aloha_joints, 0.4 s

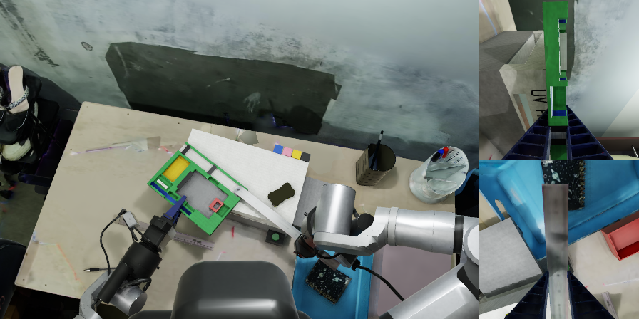R joints -96 -83 96 -136 96 -64 -64, 261 -214 160, -1 -4 -100, -76 65 -2, 25. L joints 6 40 -35 -104 36 -23 12, 383 106 142, 87 -50 1, -1 0 100, 18. Camera 76 -23 1221, 36 -2 -93, -2 -100 2
[0.103, 0.694, -0.606, -1.817, 0.630, -0.393, 0.218, 0.17, -1.670, -1.446, 1.676, -2.372, 1.668, -1.122, -1.114, 0.25]

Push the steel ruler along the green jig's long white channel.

[0.103, 0.694, -0.606, -1.817, 0.630, -0.393, 0.218, 0.00, -1.678, -1.411, 1.669, -2.346, 1.654, -1.129, -1.104, 0.20]
